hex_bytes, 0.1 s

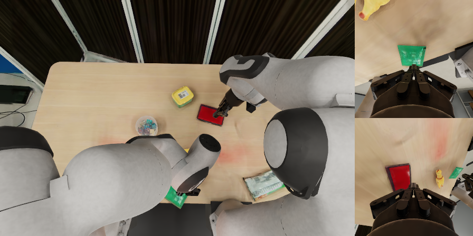R 184 815 339, -43 87 -23, -27 -37 -89, 1. L 19 839 15, -24 89 -39, 85 0 -53, 1. Camera 898, 1 93 37, 100 -1 0

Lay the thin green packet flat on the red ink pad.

800800800800800800FF48237DC859800800800FFF
